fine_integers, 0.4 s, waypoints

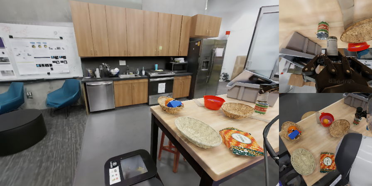R 325 -568 165, 71 -21 -67, 29 96 0, 48. Camera 63 500 414, 85 -42 -33, -45 -89 -1
32532,-56840,16544,3432,22898,-1482,4789

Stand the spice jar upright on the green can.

32268,-62108,16792,5020,21087,-2362,849
